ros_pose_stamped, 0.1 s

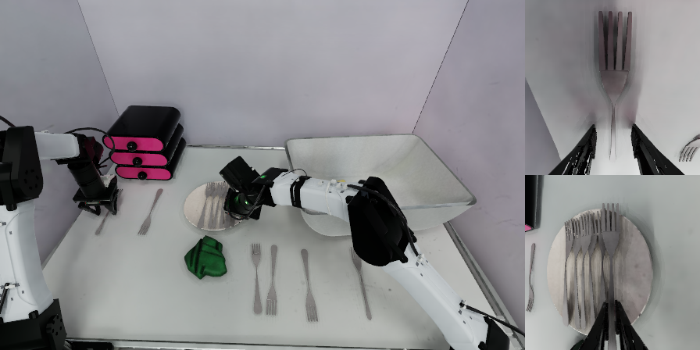R 397 88 40, 45 35 -82, 1 -92 -38, 7. L 399 485 13, 0 -2 -100, 8 -100 2, 42. Camera -166 4 677, 75 1 -66, 3 -100 2
right_pose: {position: {x: 0.3968, y: 0.0883, z: 0.0403}, orientation: {x: -0.953, y: 0.041, z: -0.230, w: 0.192}}
right_gripper: {position: 0.0069}
left_pose: {position: {x: 0.3989, y: 0.4849, z: 0.0134}, orientation: {x: 0.999, y: 0.040, z: 0.002, w: 0.008}}
left_gripper: {position: 0.0420}

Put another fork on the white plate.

right_pose: {position: {x: 0.4027, y: 0.0953, z: 0.0463}, orientation: {x: -0.947, y: 0.036, z: -0.242, w: 0.208}}
right_gripper: {position: 0.0000}
left_pose: {position: {x: 0.3930, y: 0.4845, z: -0.0008}, orientation: {x: 1.000, y: 0.027, z: -0.007, w: 0.002}}
left_gripper: {position: 0.0425}
